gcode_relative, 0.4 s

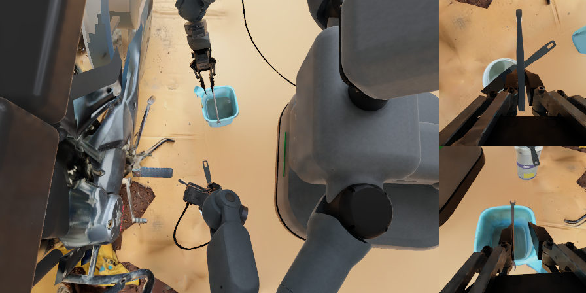R 320 -217 215, -22 71 -66, 96 28 -2, 23. L 301 159 266, 19 -20 -96, -32 -94 13, 10. Camera 253 251 1383, 1 -22 -98, -100 -7 0

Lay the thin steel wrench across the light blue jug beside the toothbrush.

T1 G91 G1 X32.8 Y47.1 Z57.0 A5.5 B-1.0 C0.9 S23.5
T2 G91 G1 X-9.2 Y-94.7 Z-18.9 A-1.6 B-7.7 C-16.9 S0.0
